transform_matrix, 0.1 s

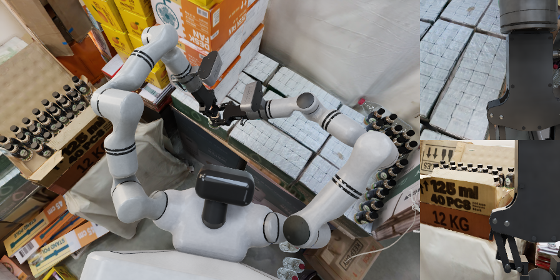R 349 54 264, 8 81 -58, 100 -9 0, 41. L 350 65 292, -6 -47 -88, -99 12 1, 25. Camera -85 -4 1073, 38 7 -92, 19 -98 0
right matrix: 0.052 0.996 0.076 0.349 0.577 -0.092 0.811 0.054 0.815 0.002 -0.580 0.264; gripper: 0.041
left matrix: -0.105 -0.992 -0.063 0.350 -0.873 0.123 -0.471 0.065 0.475 0.005 -0.880 0.292; gripper: 0.025

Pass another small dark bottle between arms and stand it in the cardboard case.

right gripper: 0.064
left matrix: -0.106 -0.993 -0.061 0.350 -0.873 0.122 -0.471 0.065 0.475 0.004 -0.880 0.292; gripper: 0.000
